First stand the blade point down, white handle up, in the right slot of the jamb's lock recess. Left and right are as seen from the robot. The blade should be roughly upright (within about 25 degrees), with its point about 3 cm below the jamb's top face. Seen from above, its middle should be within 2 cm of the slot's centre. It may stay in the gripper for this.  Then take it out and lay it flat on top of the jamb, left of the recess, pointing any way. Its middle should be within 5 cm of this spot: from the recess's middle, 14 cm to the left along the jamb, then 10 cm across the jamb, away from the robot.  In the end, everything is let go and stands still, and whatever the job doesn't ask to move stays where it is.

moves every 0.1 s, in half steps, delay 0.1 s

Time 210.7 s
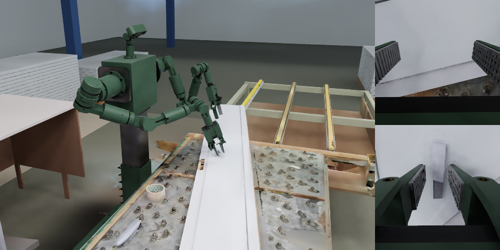C520 R548709710531587538412542476030e450644653 L553684791529595487465498406086e501668817

hold
R498490496
R495482494
R493460490500500500511
R489442485500502500511
R488430483500502500518e512494468
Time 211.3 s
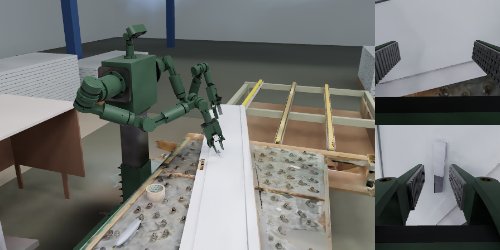C520 R546700708531587537412541476038e451644651 L553684791529595487465498406086e501668817

R487424482500500500512e519488463
R494446481499500498517
R496466491500500500512
R498484496500500500508
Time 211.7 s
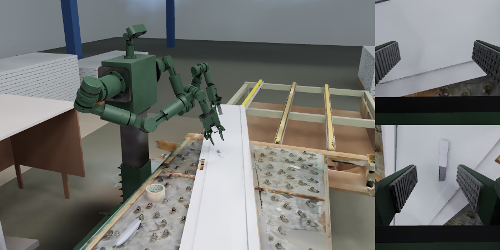C520 R543689705530588537412541475057e453642647 L553684791529595487465498406086e501668817

R502496499
hold
hold
hold
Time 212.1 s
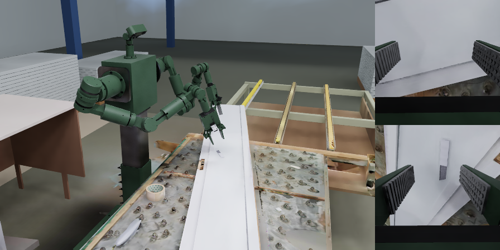C520 R543688705531587537412541475059e453642646 L553684791529595487465498406086e501668817

hold
hold
hold
hold
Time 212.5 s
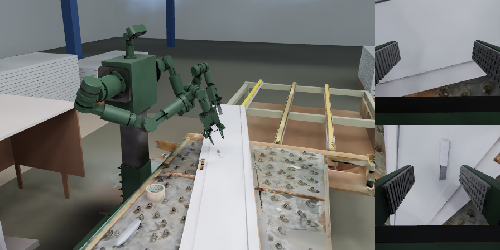C520 R543688705531587537412541476059e453642646 L553684791529595487465498406086e501668817

hold
hold
hold
hold
